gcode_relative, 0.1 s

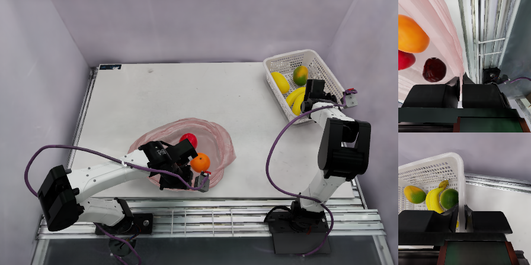R 407 -462 97, 35 -73 -58, -93 -22 -29, 14. L 110 127 101, -4 -21 -98, -99 16 1, 5. Camera -181 10 958, 51 3 -86, -1 -100 -3

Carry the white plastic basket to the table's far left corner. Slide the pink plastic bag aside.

T1 G91 G1 X-1.6 Y-1.5 Z0.2 A0.0 B0.1 C3.2 S0.0
T2 G91 G1 X-0.7 Y0.3 Z0.2 A-0.2 B-0.1 C-0.1 S39.8
